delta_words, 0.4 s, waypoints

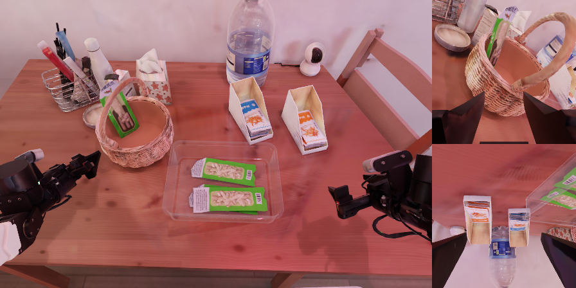R 287 528 281, -23 71 67, -95 -1 -33, 88. L -303 560 371, 30 36 88, 82 -56 -5, 47. Camera 696, 0 80 59, 100 0 0

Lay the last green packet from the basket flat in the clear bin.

R right 0 tipaway 0 close 1 L left 42 up 19 away 74 tipaway 23 cw 18 tipleft 7 close 1
